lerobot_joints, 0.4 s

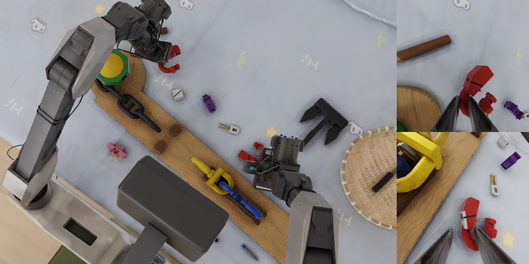R joints 29 121 -75 10 3 -87, 366 -93 22, 13 33 -93, 90 37 26, 34. L joints 0 125 -102 42 -14 -22, 443 286 58, 10 -25 -96, 34 -90 26, 15. Camera 167 -38 1190, 15 11 -98, 58 -82 0
{"right_j1.pos": 28.8, "right_j2.pos": 121.4, "right_j3.pos": -74.7, "right_j4.pos": 10.2, "right_j5.pos": 3.4, "right_j6.pos": -87.3, "right_grip.pos": 37, "left_j1.pos": -0.1, "left_j2.pos": 124.7, "left_j3.pos": -101.6, "left_j4.pos": 41.6, "left_j5.pos": -14.3, "left_j6.pos": -22.5, "left_grip.pos": 16}

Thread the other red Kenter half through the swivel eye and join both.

{"right_j1.pos": 28.9, "right_j2.pos": 121.9, "right_j3.pos": -74.8, "right_j4.pos": 9.7, "right_j5.pos": 3.4, "right_j6.pos": -87.2, "right_grip.pos": 32, "left_j1.pos": -0.1, "left_j2.pos": 124.7, "left_j3.pos": -101.6, "left_j4.pos": 41.6, "left_j5.pos": -14.3, "left_j6.pos": -22.5, "left_grip.pos": 0}
